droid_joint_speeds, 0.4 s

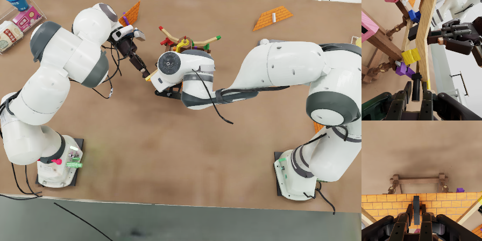R joints 59 16 9 -113 -32 129 -84, 306 19 195, 37 -6 -93, 14 99 -1, 21. L joints -68 44 55 -115 -77 68 91, 341 162 161, -69 -64 -34, -49 7 87, 24. Camera -262 -6 1205, 35 0 -94, 5 -100 2

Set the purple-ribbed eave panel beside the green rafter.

[0.00, 0.00, 0.00, 0.00, 0.00, -0.01, 0.00, 0.76, 0.01, 0.00, 0.00, 0.00, 0.00, 0.00, 0.00, 0.72]
